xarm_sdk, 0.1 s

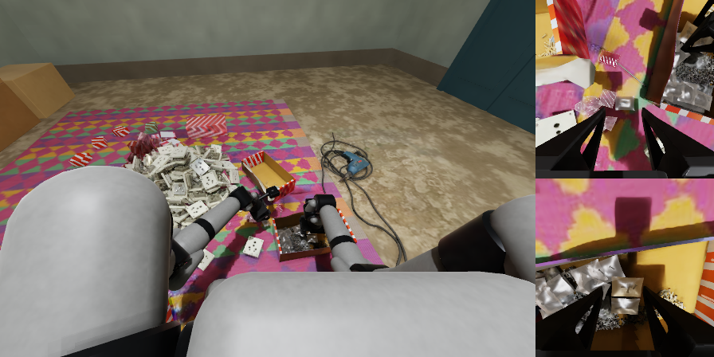R 466 -121 26, 13 0 -99, 3 -100 0, 60. L 524 78 78, 20 -39 -90, -89 -46 0, 55. Base. Camera 65 59 765, 70 1 -72, 0 -100 -1
right.set_servo_cartesian([465.8, -120.8, 26.4, -180.0, -7.5, 1.6])
right.set_gripper_position(567)
left.set_servo_cartesian([524.2, 78.0, 78.2, -179.9, -25.8, -62.6])
left.set_gripper_position(518)
base.move(0.0, 0.0, 0.0)

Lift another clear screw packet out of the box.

right.set_servo_cartesian([470.4, -124.0, 26.9, -180.5, -7.7, 1.8])
right.set_gripper_position(580)
left.set_servo_cartesian([524.4, 77.8, 78.5, -179.9, -25.8, -62.6])
left.set_gripper_position(523)
base.move(0.0, -0.1, 0.0)
